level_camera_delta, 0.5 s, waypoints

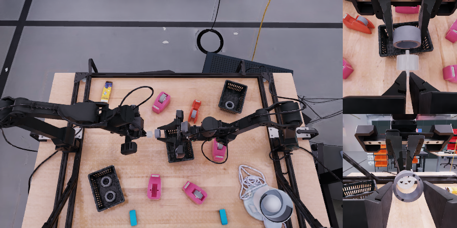R -19 881 301, -100 0 -1, -1 0 100, 34. L -82 884 299, 65 76 1, 2 0 -100, 3. Camera 1060, 2 92 40, 100 -3 0

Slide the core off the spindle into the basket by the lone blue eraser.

R500500500500500500466 L490502501500501500497
